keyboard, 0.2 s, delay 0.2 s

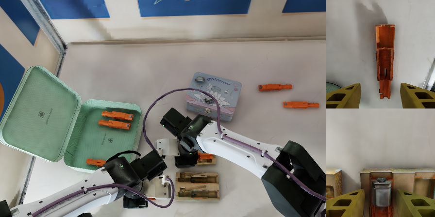R -17 825 239, -23 97 -1, -3 1 100, 31. L -147 802 121, -1 100 0, 5 0 -100, 40. Camera 856, -8 89 46, 100 10 0

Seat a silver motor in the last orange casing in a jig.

R> d1 r24 z6
